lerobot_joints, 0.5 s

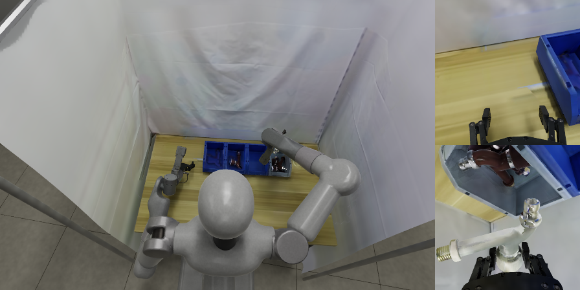R joints 115 35 -133 -85 -12 6 70, 562 -320 170, 39 -48 -79, 70 71 -9, 37. L joints 7 20 4 -126 -29 61 10, 458 218 89, 80 -12 -58, -15 -99 0, 70. Camera -190 33 1282, 55 1 -84, 7 -100 3
{"right_j1.pos": 115.3, "right_j2.pos": 34.5, "right_j3.pos": -133.1, "right_j4.pos": -85.3, "right_j5.pos": -12.1, "right_j6.pos": 6.3, "right_j7.pos": 70.3, "right_grip.pos": 52, "left_j1.pos": 7.1, "left_j2.pos": 20.3, "left_j3.pos": 3.7, "left_j4.pos": -125.7, "left_j5.pos": -28.7, "left_j6.pos": 60.6, "left_j7.pos": 10.3, "left_grip.pos": 100}

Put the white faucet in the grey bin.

{"right_j1.pos": 111.9, "right_j2.pos": 31.9, "right_j3.pos": -133.0, "right_j4.pos": -82.2, "right_j5.pos": -13.2, "right_j6.pos": 14.3, "right_j7.pos": 69.4, "right_grip.pos": 35, "left_j1.pos": 7.1, "left_j2.pos": 20.3, "left_j3.pos": 3.7, "left_j4.pos": -125.7, "left_j5.pos": -28.7, "left_j6.pos": 60.6, "left_j7.pos": 10.3, "left_grip.pos": 100}
